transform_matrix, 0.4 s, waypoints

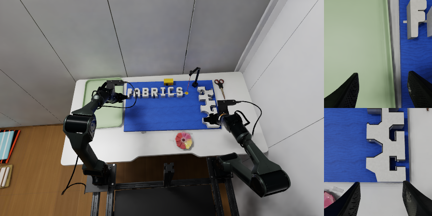R 230 -297 176, 50 0 -87, 0 -100 0, 50. L 413 256 120, 42 1 -91, -2 -100 -2, 53. Camera -169 14 1057, 47 -3 -88, -6 -100 0
right matrix: 0.865 -0.003 0.501 0.230 -0.004 -1.000 0.000 -0.297 0.501 -0.002 -0.865 0.176; gripper: 0.050
left matrix: 0.909 -0.016 0.416 0.413 -0.022 -1.000 0.010 0.256 0.416 -0.018 -0.909 0.120; gripper: 0.053

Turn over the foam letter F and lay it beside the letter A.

right matrix: 0.865 -0.003 0.503 0.230 -0.004 -1.000 0.000 -0.297 0.503 -0.002 -0.865 0.176; gripper: 0.051
left matrix: 0.890 -0.010 0.456 0.378 -0.013 -1.000 0.005 0.286 0.456 -0.010 -0.890 0.148; gripper: 0.068
